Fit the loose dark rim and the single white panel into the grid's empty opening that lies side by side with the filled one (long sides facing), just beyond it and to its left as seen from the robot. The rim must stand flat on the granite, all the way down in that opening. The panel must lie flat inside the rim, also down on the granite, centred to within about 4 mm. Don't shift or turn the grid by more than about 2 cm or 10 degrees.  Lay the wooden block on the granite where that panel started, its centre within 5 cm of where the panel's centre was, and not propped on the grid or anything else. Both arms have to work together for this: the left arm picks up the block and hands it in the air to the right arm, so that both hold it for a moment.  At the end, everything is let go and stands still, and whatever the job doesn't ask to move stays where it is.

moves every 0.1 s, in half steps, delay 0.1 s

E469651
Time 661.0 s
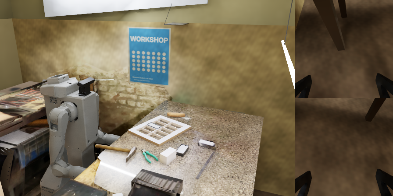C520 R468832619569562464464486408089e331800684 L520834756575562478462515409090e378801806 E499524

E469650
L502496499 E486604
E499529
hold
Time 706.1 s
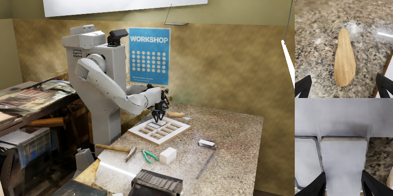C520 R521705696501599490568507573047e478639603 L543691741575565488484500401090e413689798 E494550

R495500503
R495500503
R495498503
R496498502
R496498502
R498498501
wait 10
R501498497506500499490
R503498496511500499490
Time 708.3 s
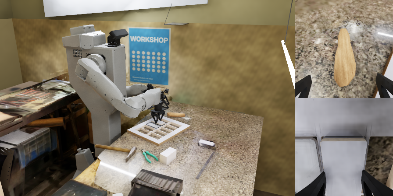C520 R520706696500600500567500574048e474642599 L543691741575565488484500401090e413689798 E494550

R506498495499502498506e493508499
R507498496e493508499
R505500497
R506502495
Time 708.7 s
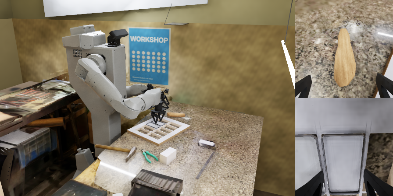C520 R520706696500600500568500573055e473643599 L543691741575565488484500401090e413689798 E494550

R506498495
R505498497
R504498498
hold
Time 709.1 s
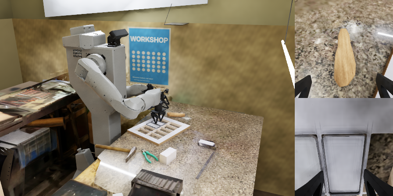C520 R520706696500600500568500574055e473643599 L543691741575565488484500401090e413689798 E494550

R500488500 L506510499
R500480500 L514520497
R504456498 L524536494501498502494
R505434497 L532544492503498501494e543496530
R525424475511512503500 L532542492502498499492e545492542
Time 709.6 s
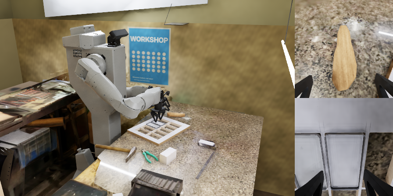C520 R520701696500600499567501574055e473641598 L546697740575566489485499401085e415690798 E494550

R543430453520522508500 L527540499504502498495
R555452424524530512505e463470443 L521534505504500498492
R559468415526534516505e459474443 L511534499500500500495
R560468412527536517507 L508526498500500500494
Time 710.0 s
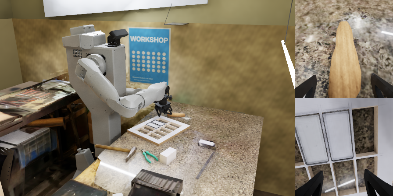C520 R528688688494599516577495563058e469637591 L550705739575566490485501401074e420689804 E494550

R567464417528536515505 L507520501e517490525
R558472422529534516506 L506510499e518488526
R552480423530534518500 L506504503
R553476425529534516505e475494479 L507498505501500497495
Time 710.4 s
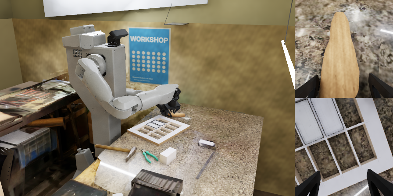C520 R541680673490592538591493541065e463636584 L550710738574566489485500401069e422688806 E494550

R557472423526532516500e482490482 L505498502499500498495
R549474434523526513500 L504498503502500499460
R544474445519524510500 L501498502502500499460
R525486466513516507500 L504496503500500500475e510492515
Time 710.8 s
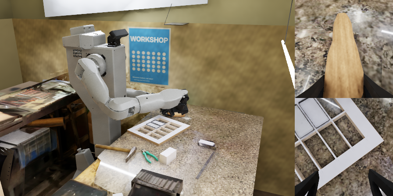C520 R552674658491582556598497520068e459636581 L551710739575566489485500401049e423688807 E494550

R512498480507508505500 L503496501500500500475e511492517
R503500494505504504500 L503496501502502499475
Re501490497
Re503488496
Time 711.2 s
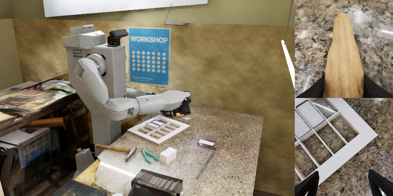C520 R554674655492579561599499515068e458636581 L551710739575566489485501401049e424687809 E494550

hold
R504494498
R504494498
hold
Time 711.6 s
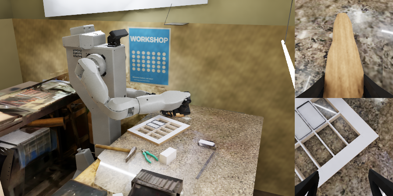C520 R554674655491579561599500515068e459635581 L551710739575566489485501401049e424687809 E494550

hold
hold
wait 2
L500488500
L500478500
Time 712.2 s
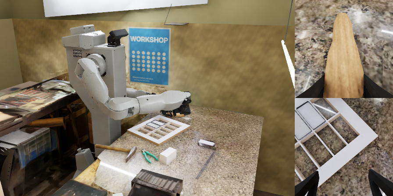C520 R554674655491579561599500515068e459635581 L551710739575566489485501401049e424687809 E494550

L500450500
L503426501
L504412478498510496490
L501414454496522497490
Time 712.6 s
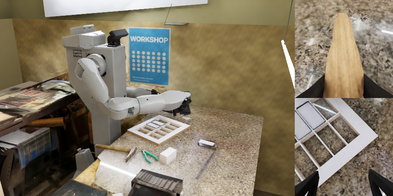C520 R554674655491579561599500515068e459635581 L551701739574566489484502401049e427687809 E494550

L501438436497538499490e581474555
L503460428499546498490e606452586
L503480419502554499490e626434603
L504482412504560498490e643422601
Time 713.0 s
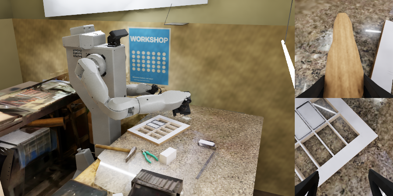C520 R554674655491579561599500515068e459635581 L551692728570566472464499407049e438685815 E494550

L504482408503564496490e658410593
L503480403503568496490e668400583
L504482401503572496490e677394570
L505480398503574496490e681392552
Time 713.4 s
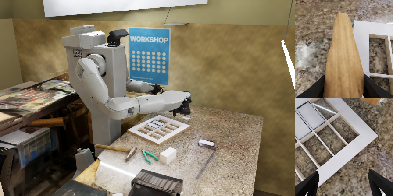C520 R554674655491579561599500515068e459635581 L550691714559566453439498421049e456675826 E494550

L510478398503576496490e679396530
L510476395503578496490e672406509
L510476391503580496490e670414488
L507478384503584496490e669420470
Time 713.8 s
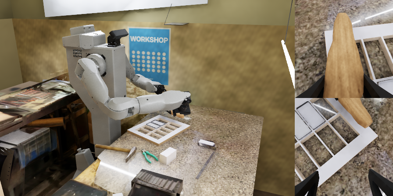C520 R554674655491579561599500515068e459635581 L549690702544565438419498441049e474666830 E494550

L508476387503582496490e662428460
L509478389503582496490e655432450
L509478405503572496490e638438453
L510480420503564496490e623442455
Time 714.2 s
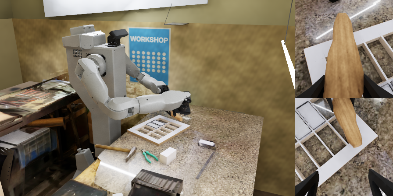C520 R554674655491579561599500515068e459635581 L549689691529564429408497461049e487662827 E494550

L510480438504550498490e599450464
L512482458505538497490e575458472
L515482472503526496490e555468480
L515482485500514496490e532480488
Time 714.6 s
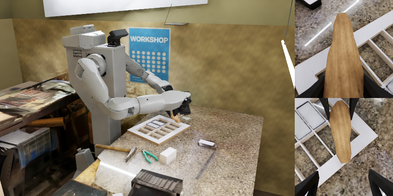C520 R554674655491579561599500515068e459635581 L549689683513565425402497481049e497657823 E494550

L513484495
L504492500
L495500498
hold
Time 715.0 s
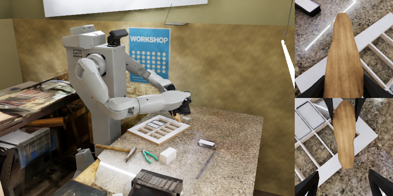C520 R554674655491579561599500515068e459635581 L551686682512565425401499484049e501655822 E494550

L496500500
hold
hold
hold
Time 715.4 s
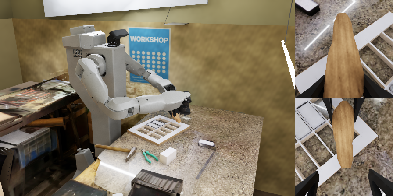C520 R554674655491579561599500515068e459635581 L551687682511565425401499484049e501655822 E494550

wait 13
R499508507
R499520516
R496538527500496500500
R493550538
R491550539499496503494
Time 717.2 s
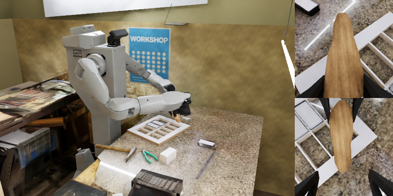C520 R555677658492579561599498515068e459636582 L551686682511565425401499485049e501655822 E494550

R490540532499498503494
R496526522500500500491
R498520517500500500495
R497516511
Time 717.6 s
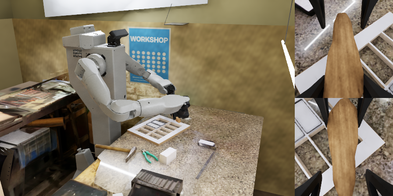C520 R554684664491579561599499516059e460640585 L551686682511565425401499485049e501655822 E494550

R495512507
R497508506500500500493
R497504504500500500493
R496504502499500503460
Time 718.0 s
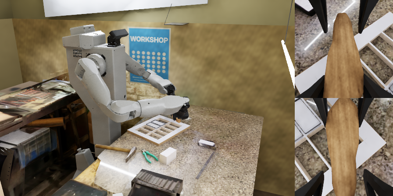C520 R554686664491579561599499516053e460641585 L551686682511565425401499485049e501655822 E494550

R496502502499500503463
R496502502500500500478
R496502502500500500478
R498502501498500501478
hold
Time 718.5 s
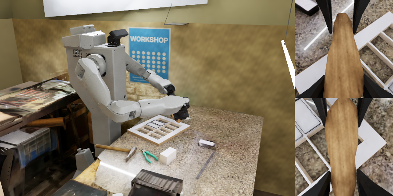C520 R553686664491579561599499516036e460641585 L550687682511565425401499485049e501655822 E494550

hold
hold
hold
L499498498500500500525
L500496500500500500525
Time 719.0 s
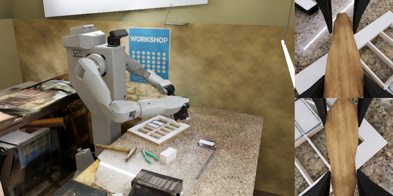C520 R553686664491579560599499516036e460641585 L550687682511565425401499485050e500655822 E494550

R501500486 L498492505501500502521
R503496476504498500490 L501490511
R509500439503496501490 L498482526e506462529
R514504407502494499490 L495474539e503450539
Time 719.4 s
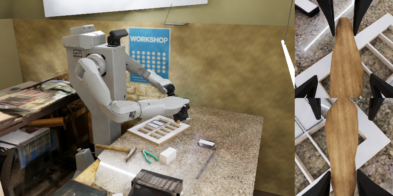C520 R553688662489579560598500518036e460641585 L550685683510564424401498485072e501654824 E494550

R520506379501496497490 L499464550
R521504372502496499490 L502460551
R521502372502496499490 L495466550
R522502375501494497490 L490472550
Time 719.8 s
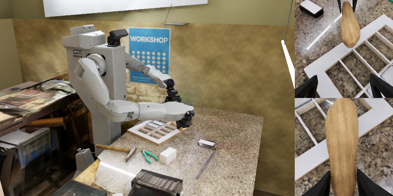C520 R555692639485579560597501523036e458639583 L550677691512564424401499484072e500645832 E494550

R522502378501494497490 L491478543
R522502378502496499490 L493480538
R521504385502496499490e529470507 L495488525e497460524
R522508391501494497490e537468514 L496494518e499466516
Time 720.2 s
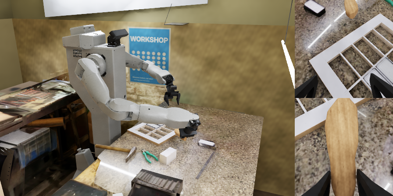C520 R557695614482579559596501528036e460636583 L548671698511564424401499484072e498637838 E494550

R521512415 L500498509
R522518439501498497490 L506492503
R511532474
R510536502
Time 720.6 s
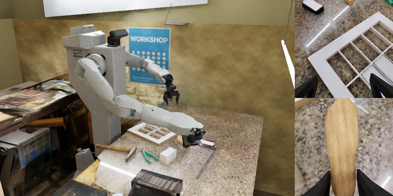C520 R560699596481579558595501531036e466634586 L547671700510565425401498485072e498634840 E494550

R505534509e514498513
R501532506e512494510
R503516496
R512500496
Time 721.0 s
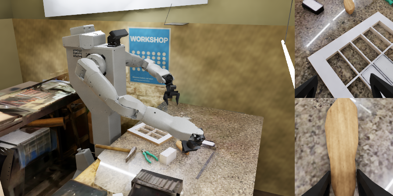C520 R559709598479579558595502532036e469635590 L547671700510565425401498485072e498634840 E494550

R509500500 Le505486502
R504504500 Le505486502
R503504501 L503494501
R504504503e506488499 L502496499
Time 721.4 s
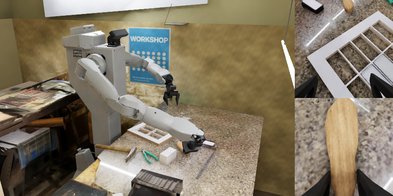C520 R560709597480579558595501531036e471635591 L548671700511565425401498485072e499632840 E494550

Re505486497 L496502500
hold
hold
hold
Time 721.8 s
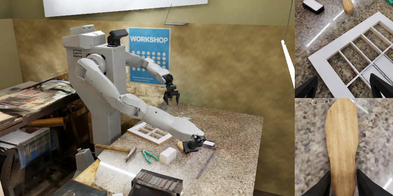C520 R561709598481579559595500531036e471634591 L548671700511565425401498485072e499632840 E494550

hold
hold
hold
R499500498500500500524
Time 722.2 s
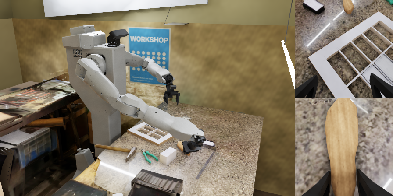C520 R561709598481579559595500531036e471634591 L548671700511565425401498485072e499632840 E494550

R499500498500500500524
R500498500500500500520
R501496502
R500488500
